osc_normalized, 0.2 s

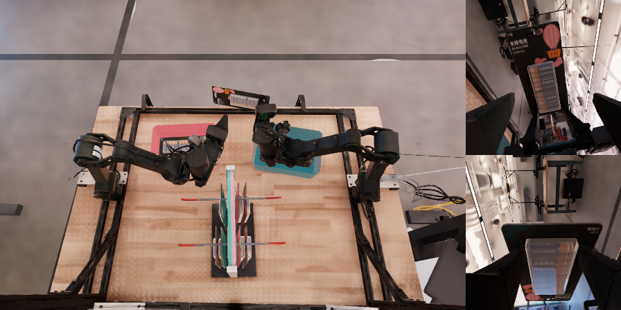R 240 -79 234, 99 12 -7, -7 1 -100, 50. L 163 42 243, 94 -34 1, -7 -17 98, 79. Camera -312 -7 1026, 42 2 -91, 1 -100 -1

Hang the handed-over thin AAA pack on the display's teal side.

[0.011, 0.027, 0.007, -0.013, -0.031, -0.016, 0.80, 0.062, -0.016, 0.004, -0.032, 0.020, 0.094, -0.99]
